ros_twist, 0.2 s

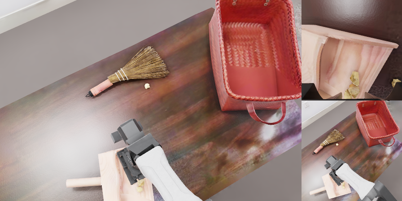R 241 -25 44, 10 18 -98, -31 -93 -20, 43. Camera 162 14 1005, 23 -24 -94, -72 -69 0

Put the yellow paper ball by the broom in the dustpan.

twist: {linear: {x: 0.008, y: -0.002, z: 0.016}, angular: {x: -0.01, y: -0.06, z: 0.02}}
gripper: {position: 0.040}
